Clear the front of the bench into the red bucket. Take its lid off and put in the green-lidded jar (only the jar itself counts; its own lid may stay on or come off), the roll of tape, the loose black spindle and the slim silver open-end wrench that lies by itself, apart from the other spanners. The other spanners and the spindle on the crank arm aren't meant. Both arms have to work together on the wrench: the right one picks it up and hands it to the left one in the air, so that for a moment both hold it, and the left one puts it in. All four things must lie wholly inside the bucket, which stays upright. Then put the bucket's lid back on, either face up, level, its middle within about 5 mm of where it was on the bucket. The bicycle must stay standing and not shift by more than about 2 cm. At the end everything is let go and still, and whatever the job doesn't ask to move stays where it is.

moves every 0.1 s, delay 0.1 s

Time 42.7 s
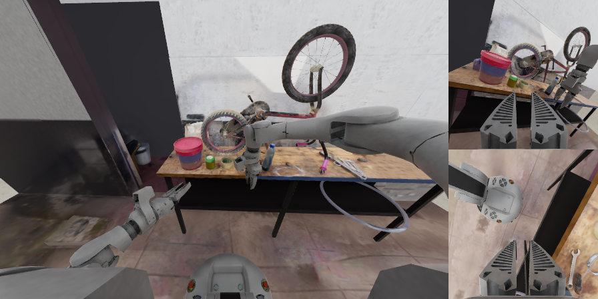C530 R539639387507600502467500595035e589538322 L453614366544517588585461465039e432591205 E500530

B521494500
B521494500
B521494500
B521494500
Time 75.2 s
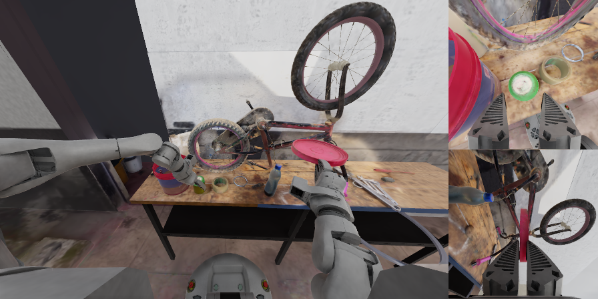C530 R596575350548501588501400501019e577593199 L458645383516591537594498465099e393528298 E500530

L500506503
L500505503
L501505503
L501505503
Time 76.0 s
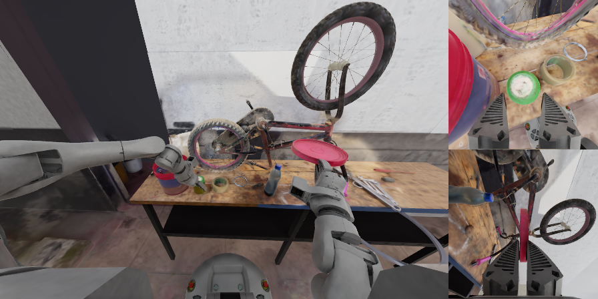C530 R596575350548501588501400501019e577593199 L459648385516591537594498465099e395529299 E500530

hold
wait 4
L499500500500500500460
L500500500500500500460
L499500500500500500460
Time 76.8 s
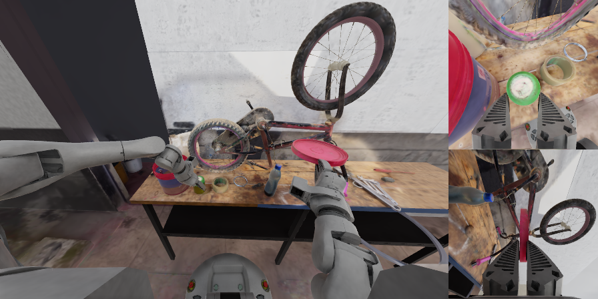C530 R596575350548501588501400501019e577593199 L459648385516591538594498465074e395529299 E500530

L499500500500500500460
L500500500500500500460
L500500500500500500460
L500478500
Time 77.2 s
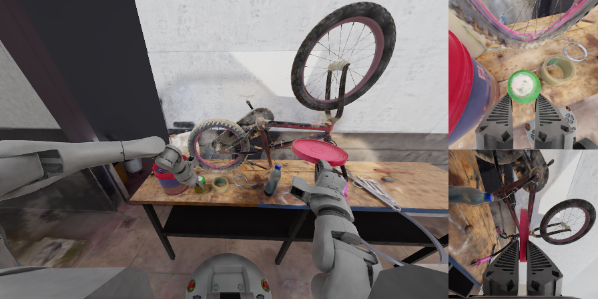C530 R596575350548501588501400501019e577593199 L459648385516591538594498465065e395529299 E500530

L500455500
L503440505503501500490
L504440507505501500490
L506441506506501500490
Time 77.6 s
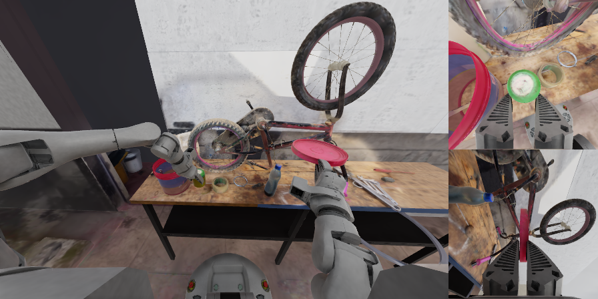C530 R596575350548501588501400501019e577593199 L460632385516591539594498465064e393523297 E500530

L506442507507501500490
L501442508507501500490
L495443510506501500490
L482453513505501500490
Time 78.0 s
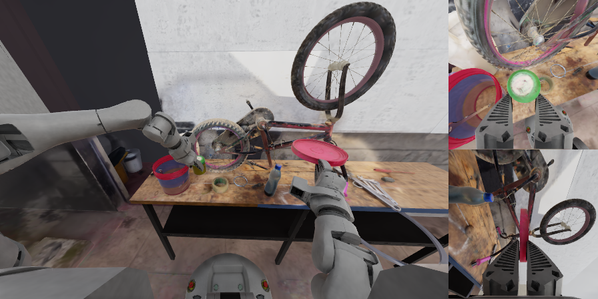C530 R596575350548501588501400501019e577593199 L461610388517587546593501464064e390515292 E500530

L471463515503501501490
L464476515
L464483514
L478491507
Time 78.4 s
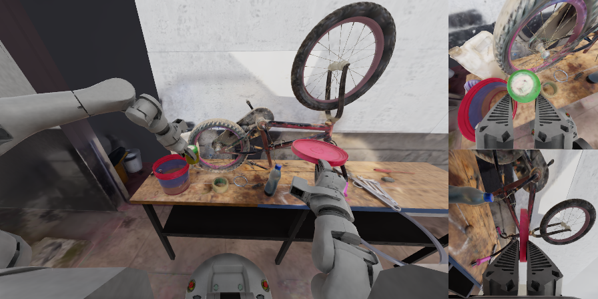C530 R596575350548501588501400501019e577593199 L450598393517586548593503463064e388511288 E500530

L478495507
L472496510
L465501511499501501490
L466507510
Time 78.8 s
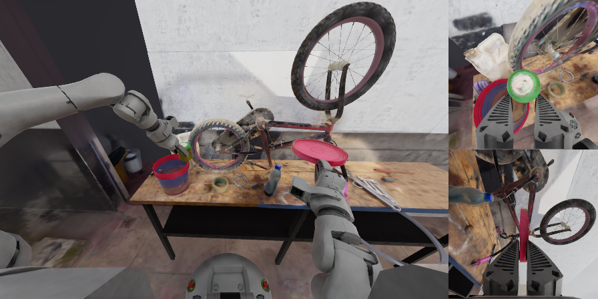C530 R596575350548501588501400501019e577593199 L439596397517586549593503463064e387510286 E500530

L471516507497502501490
L475524505497503501490
L483531503496504500490
L490534502496504499490
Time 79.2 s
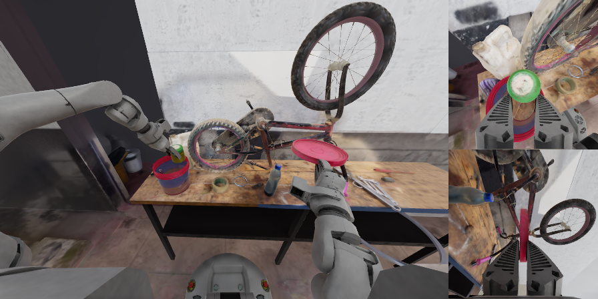C530 R596575350548501588501400501019e577593199 L427603400517588545591503459064e387512286 E500530

L495534502496504499490
L496534502496505500490
L500535502496506500490
L503535502496506499490
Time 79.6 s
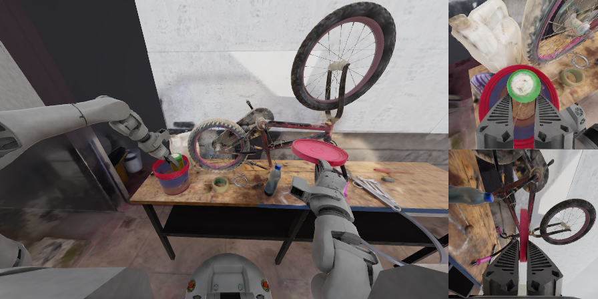C530 R596575350548501588501400501019e577593199 L424618401520590538588501453064e389515291 E500530

L506535501495506499490
L506533501495506499490
L506520502497505499490
L506516502497504500490
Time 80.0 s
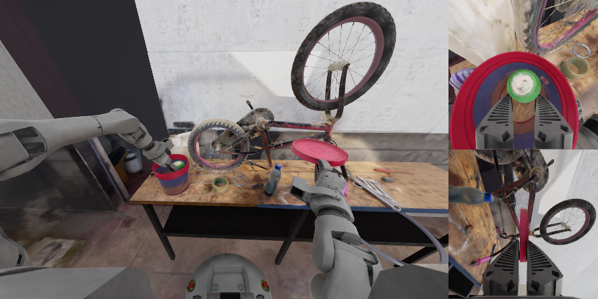C530 R596575350548501588501400501019e577593199 L425632400524592530584496446064e394519298 E500530

L507516502497504500490
L507517501497504500490
L506514502498504500490
L504507502
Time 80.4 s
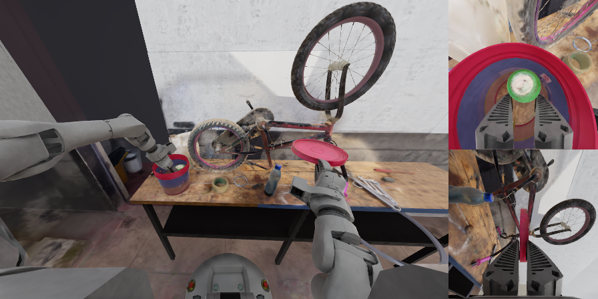C530 R596575350548501588501400501019e577593199 L426638400525594525581494442064e398521303 E500530

L504505501
L502507501
L502507501
L502506501
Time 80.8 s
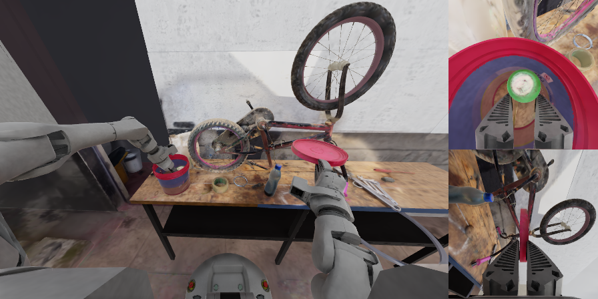C530 R596575350548501588501400501019e577593199 L427641401525594524580493441064e399522304 E500530

L503505500
L503505500500501499490
L503505501
L503505501
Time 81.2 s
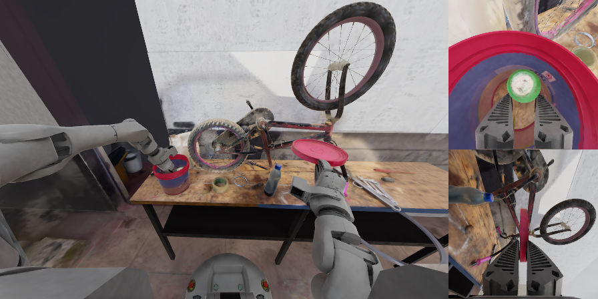C530 R596575350548501588501400501019e577593199 L427644401526594524580493441063e400523305 E500530

L503502501
L503500501
L503500501
L503500500
L503500500
L503500500
L503500500
L502500500
L502500500
L502500500
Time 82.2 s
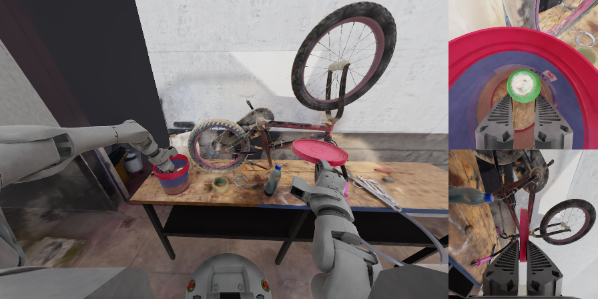C530 R596575350548501588501400501019e577593199 L427644401526594524580493441063e400524305 E500530

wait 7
L502500500499500500521
L502500500499500500521
L501500499500500500519
L498499500500500500505
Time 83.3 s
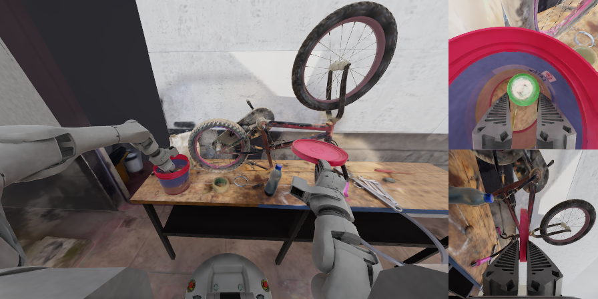C530 R596575350548501588501400501019e577593199 L428645401526594524580493440079e401524306 E500530

hold
hold
hold
L496477498
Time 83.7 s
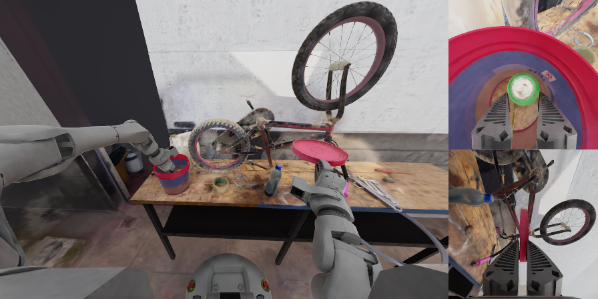C530 R596575350548501588501400501019e577593199 L428645401527594523580492440082e400523305 E500530

L493454494
L494440501
L498439508501501500500
L508440511502503500500
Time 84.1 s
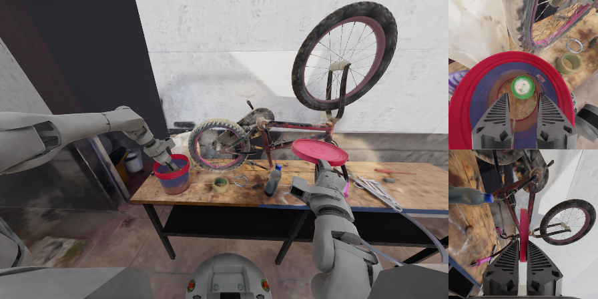C530 R596575350548501588501400501019e577593199 L426628400526594523579492440082e398516302 E500530

L515441511502503499500
L525455507501505499500
L532468504501507500500
L536485500501507500496e507497505
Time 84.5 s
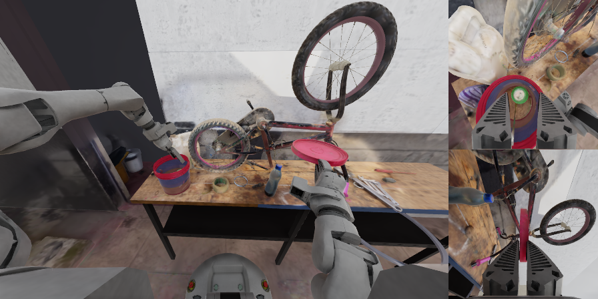C530 R596575350548501588501400501019e577593199 L434608403529593523576493435082e401507303 E500530

L537495499501508500500e506502506
L536507495500508501493
L537509494501508501495
L538510494501508500494
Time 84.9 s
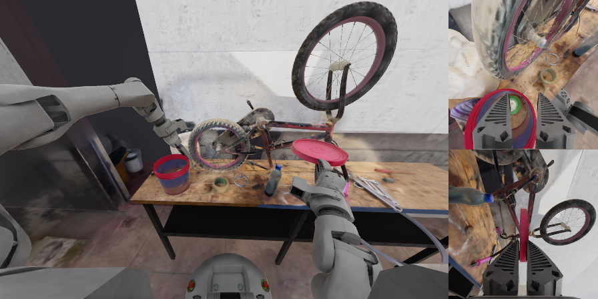C530 R596575350548501588501400501019e577593199 L448606404530593522569495427075e404507306 E500530

L538512494500508500500
L539511495500507500495
L540511495501507500500
L539512495501507499495
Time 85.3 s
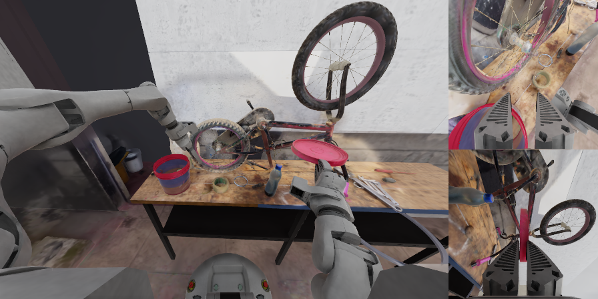C530 R596575350548501588501400501019e577593199 L462610402531593520561497421069e408509309 E500530

L538513494500507499500
L539513495500506499495
L539512496501506499500
L538513496501505499500
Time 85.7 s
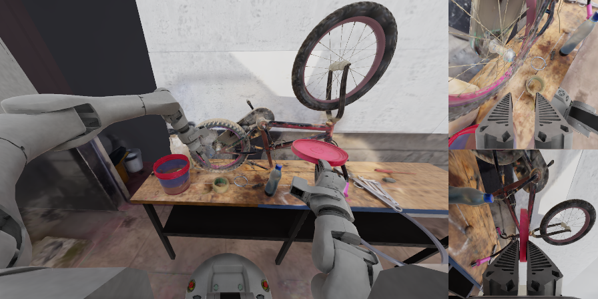C530 R596575350548501588501400501019e577593199 L476614401533592519554498416063e412512313 E500530

L539513495501505498500
L539513494501505498495
L538513494500505499495e517506509
L539513494500505499495e519506509
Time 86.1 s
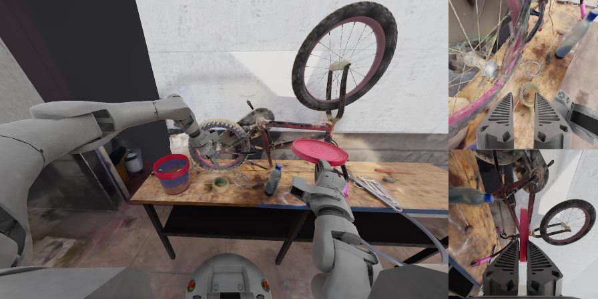C530 R596575350548501588501400501019e577593199 L490619400535592519549499413059e417515316 E500530

L538513496501504498500
L538514495501504498500
L538514494501504498500
L539513495501504498500
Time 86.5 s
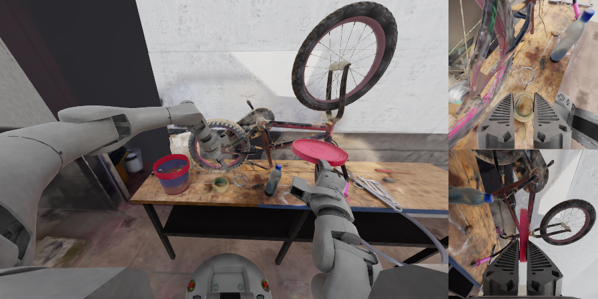C530 R596575350548501588501400501019e577593199 L504624399537591518544500410055e425518320 E500530

L538513495500504498500
L538513495501504498494
L537513495501504498494
L537514495501504498495
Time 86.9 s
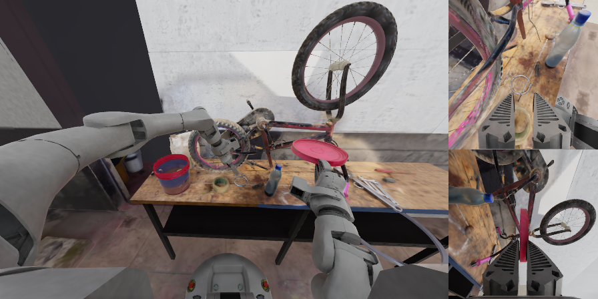C530 R596575350548501588501400501019e577593199 L520629398541590518539500408050e434523323 E500530

L537513496501504499500
L537514496501504499500
L538514495501504499500
L536514494501504498500
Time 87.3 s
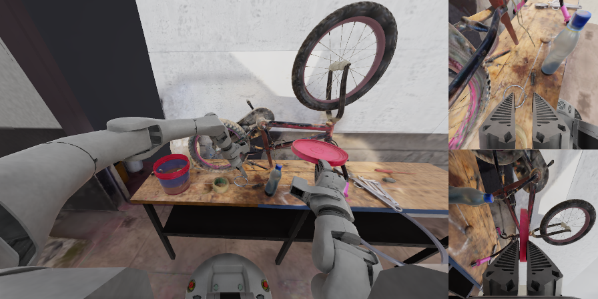C530 R596575350548501588501400501019e577593199 L532634398542589517535502406048e442526324 E500530

L533513495501503498500e522514500
L523510496
L520509494499502499493
L517508497500502499493
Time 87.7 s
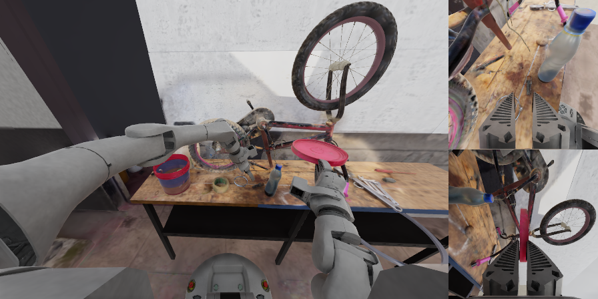C530 R596575350548501588501400501019e577593199 L544638397544588517532502405044e451530324 E500530

L516507497
L513507497500502500500
L510506498
L509504498
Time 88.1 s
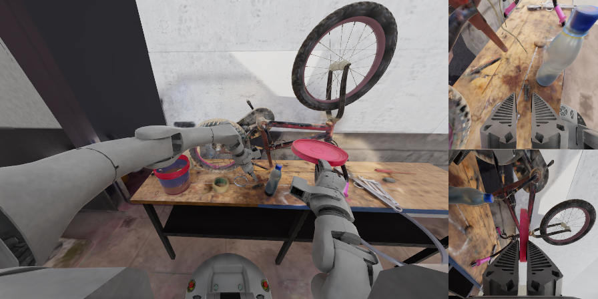C530 R596575350548501588501400501019e577593199 L548640396545588517530503405041e456531324 E500530

L507504498500501499500
L506504498e502506499
L506504498
L507504497
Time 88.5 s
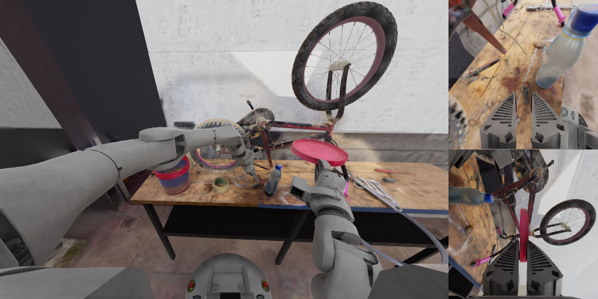C530 R596575350548501588501400501019e577593199 L550641396545588517529504404041e458532324 E500530

L505504497
L504502498
L502501498
hold
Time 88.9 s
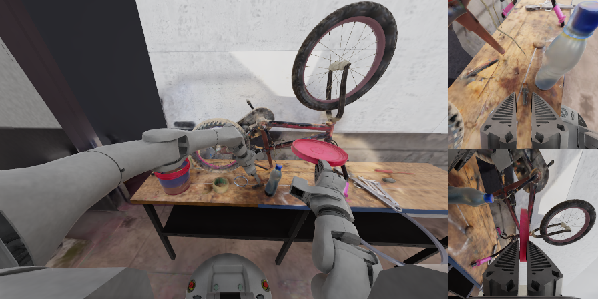C530 R596575350548501588501400501019e577593199 L552642396545588517529503404041e460533323 E500530

L501501499
L501501499
hold
hold
hold
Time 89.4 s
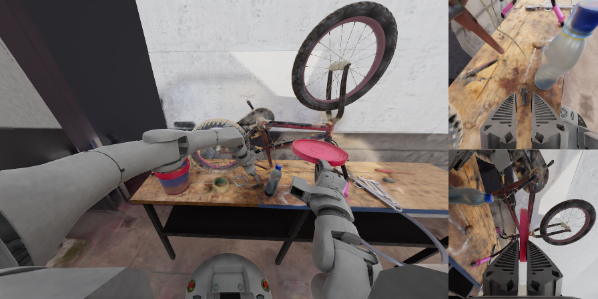C530 R596575350548501588501400501019e577593199 L552642396545588516529503404041e460533323 E500530

hold
L505510501502503496500
L509519501504506494500
L506522499503505495500
L505519499501502497500
L502516501
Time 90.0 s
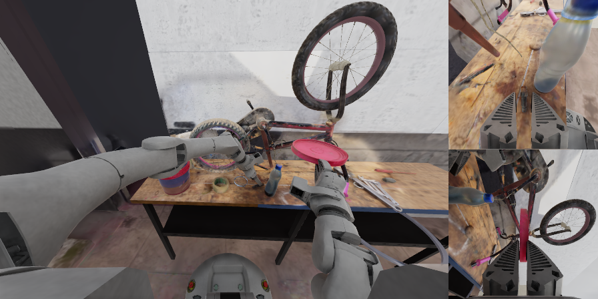C530 R596575350548501588501400501019e577593199 L555648396552584517524505403041e458538323 E500530

L504514499
L504511499
L503509499
L502507500
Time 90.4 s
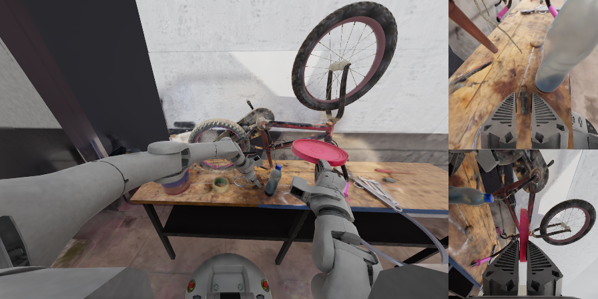C530 R596575350548501588501400501019e577593199 L556652397553583517524505403041e462541322 E500530

L502506500
L502506499500501500500
L502507499e502505498
L501507500
